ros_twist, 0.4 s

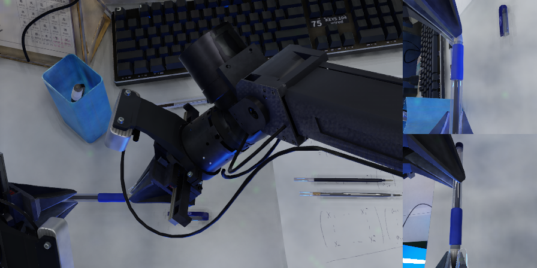R 294 107 97, -19 74 -64, 94 -4 -33, 7. L 289 194 92, 61 -66 -44, -57 1 -82, 9. Camera -5 0 715, 52 5 -85, 1 -100 -6

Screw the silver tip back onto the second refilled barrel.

right_twist: {linear: {x: -0.005, y: 0.003, z: 0.001}, angular: {x: 0.01, y: 0.36, z: 0.02}}
right_gripper: {position: 0.000}
left_twist: {linear: {x: -0.002, y: -0.001, z: 0.002}, angular: {x: -0.01, y: -0.21, z: 0.00}}
left_gripper: {position: 0.000}
